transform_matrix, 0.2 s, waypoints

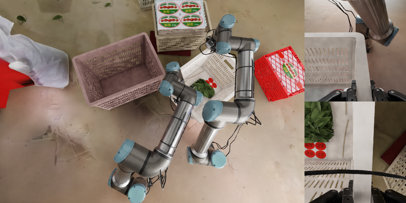R 760 -571 282, 5 -18 -98, 96 29 -1, 27. L 425 -212 297, -65 -19 -74, -30 96 1, 27. Camera 354 81 1186, 19 -9 -98, -35 -94 2
right matrix: -0.289 0.956 0.048 0.760 0.939 0.293 -0.179 -0.571 -0.185 -0.006 -0.983 0.282; gripper: 0.027
left matrix: -0.702 -0.295 -0.648 0.425 -0.224 0.955 -0.193 -0.212 0.676 0.010 -0.737 0.297; gripper: 0.027

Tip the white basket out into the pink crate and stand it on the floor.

right matrix: -0.289 0.956 0.051 0.744 0.939 0.293 -0.179 -0.558 -0.186 -0.004 -0.983 0.299; gripper: 0.000
left matrix: -0.704 -0.294 -0.646 0.409 -0.220 0.956 -0.195 -0.200 0.675 0.005 -0.738 0.315; gripper: 0.000
